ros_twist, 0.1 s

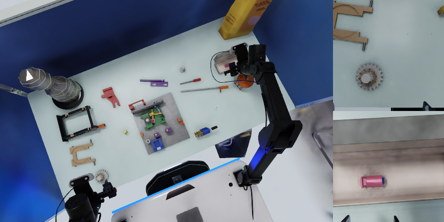R 490 -469 69, 42 -3 -91, -8 -100 -1, 37. L 230 272 194, 47 -1 -88, -2 -100 0, 79. Camera 284 -35 968, 14 -6 -99, -37 -93 0

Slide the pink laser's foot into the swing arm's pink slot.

right_twist: {linear: {x: 0.005, y: -0.010, z: -0.028}, angular: {x: 0.00, y: -0.13, z: 0.33}}
right_gripper: {position: 0.038}
left_twist: {linear: {x: 0.000, y: 0.000, z: 0.000}, angular: {x: 0.00, y: 0.00, z: 0.00}}
left_gripper: {position: 0.079}
